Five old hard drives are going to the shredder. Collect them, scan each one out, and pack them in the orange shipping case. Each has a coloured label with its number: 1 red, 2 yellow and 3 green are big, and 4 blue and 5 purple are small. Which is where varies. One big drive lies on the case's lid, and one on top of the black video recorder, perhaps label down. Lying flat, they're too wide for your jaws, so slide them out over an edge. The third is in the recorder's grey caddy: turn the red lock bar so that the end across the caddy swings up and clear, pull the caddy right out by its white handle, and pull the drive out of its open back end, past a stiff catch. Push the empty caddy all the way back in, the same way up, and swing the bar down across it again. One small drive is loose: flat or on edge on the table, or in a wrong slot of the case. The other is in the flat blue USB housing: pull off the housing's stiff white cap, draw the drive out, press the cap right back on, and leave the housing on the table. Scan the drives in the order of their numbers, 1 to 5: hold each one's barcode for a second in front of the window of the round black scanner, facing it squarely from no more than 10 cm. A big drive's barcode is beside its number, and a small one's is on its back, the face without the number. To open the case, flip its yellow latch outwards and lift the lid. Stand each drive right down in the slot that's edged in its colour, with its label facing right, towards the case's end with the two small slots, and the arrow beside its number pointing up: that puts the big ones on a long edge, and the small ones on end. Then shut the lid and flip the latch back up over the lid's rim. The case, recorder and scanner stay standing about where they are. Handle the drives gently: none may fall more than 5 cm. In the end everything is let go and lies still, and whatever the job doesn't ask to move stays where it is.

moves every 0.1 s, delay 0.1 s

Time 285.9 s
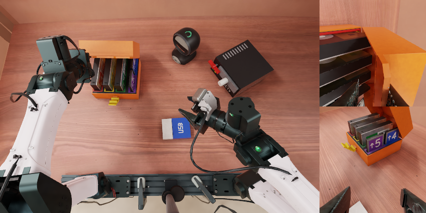C572 R519648292425539554559501581050 L436647332498568573501427568029

L499525474503503499500
L500528475503503499500
L499530477505503499500
L499529478503503499500
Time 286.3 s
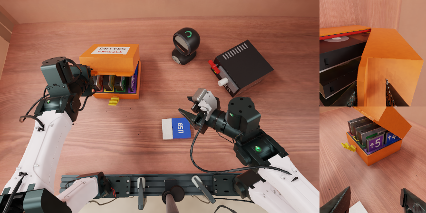C572 R519648292425539554559501581050 L436656323499563578500422563029

L500531480503503499500
L500532482505503499500
L500530484503503499500
L500534485501503499500
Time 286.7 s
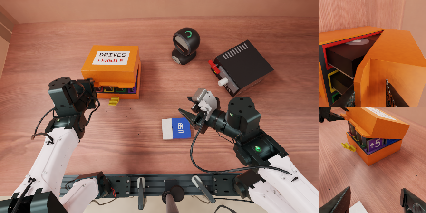C572 R519648292425539554559501581050 L435666317499559581500419559029

L500532489502504499500
L501532490500504499500
L502534490498503498500
L502529492500503499500
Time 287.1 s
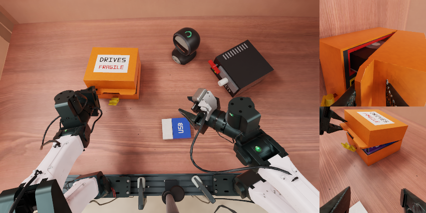C572 R519648292425539554559501581050 L435674314499555583500417555029

L502522495500503499500
L502519496500503498500
L502516497500503498500
L502516498500503498500
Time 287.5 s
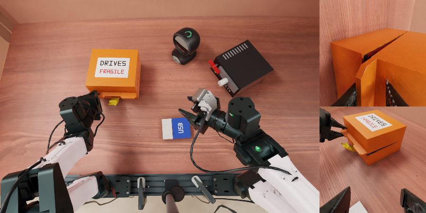C572 R519648292425539554559501581050 L435680313499554584500416554029

L502514498500503498500
L502511498500503499500
L503511499500503499500
L504513499500503499500
